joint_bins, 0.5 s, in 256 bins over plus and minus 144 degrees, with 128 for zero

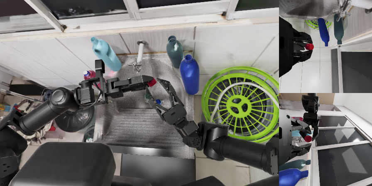R joints -41 -61 103 -110 -22 -57 -46, 370 -86 284, 77 57 29, 61 -79 -9, 45. L joints -34 50 -56 -116 139 22 5, 380 -82 278, 24 -96 -12, 0 -12 99, 31. Camera 150 -200 948, 26 23 -94, 6 -97 -22

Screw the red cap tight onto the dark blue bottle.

130 126 129 129 130 126 127 142 128 131 129 126 128 129 128 54
